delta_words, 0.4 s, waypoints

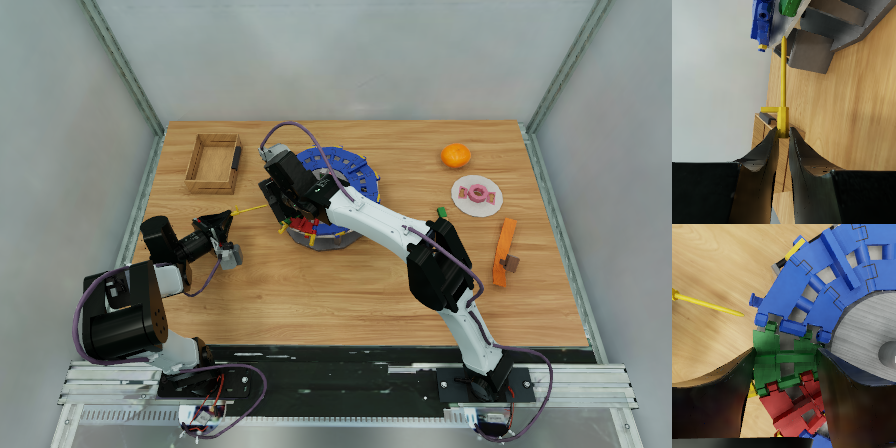R -130 811 532, -41 69 60, 82 -1 57, 57. L -278 834 511, 70 20 68, 11 92 -38, 9. Camera 941, -2 86 50, 100 2 0

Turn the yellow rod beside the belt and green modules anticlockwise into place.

R close 3 L left 2 up 1 near 3 ccw 1 close 9
